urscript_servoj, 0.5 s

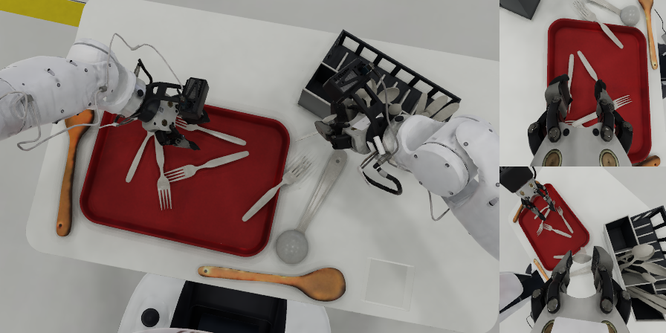R joints -15 -40 -1 -92 -4 -12 34, 469 -97 204, 26 66 -71, 77 -58 -26, 36. L joints 8 -65 49 -51 36 -44 33, 421 140 83, -10 -73 -68, -99 0 15, 44. Camera 227 -11 998, 16 4 -99, 22 -98 0
servoj([-0.2545, -0.6915, -0.0163, -1.5989, -0.0724, -0.2125, 0.5895]) # right
rq_move(178) # right
servoj([0.1370, -1.1317, 0.8538, -0.8945, 0.6316, -0.7640, 0.5787]) # left
rq_move(161) # left

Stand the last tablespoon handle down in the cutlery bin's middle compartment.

servoj([-0.1024, -0.7454, 0.0067, -1.5230, 0.0111, 0.0556, 0.8805]) # right
rq_move(255) # right
servoj([-0.0046, -1.2000, 0.9287, -1.0041, 0.5342, -0.6968, 0.2131]) # left
rq_move(160) # left
